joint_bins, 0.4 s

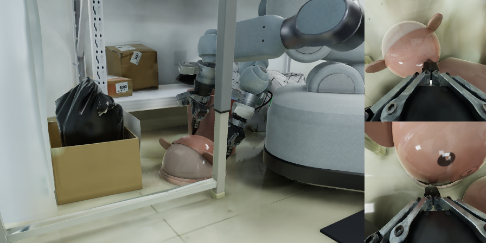R joints -36 78 -76 86 75 -22 52, 175 132 33, 27 28 -92, 71 -70 -1, 0. L joints 82 -59 -8 -114 -97 24 -63, 276 158 131, 25 -15 -96, 51 -82 26, 0. Camera -10 1095 415, 32 -92 -24, -94 -33 0

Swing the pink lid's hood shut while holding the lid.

129 128 129 132 131 125 132 0 119 132 143 131 126 129 126 0
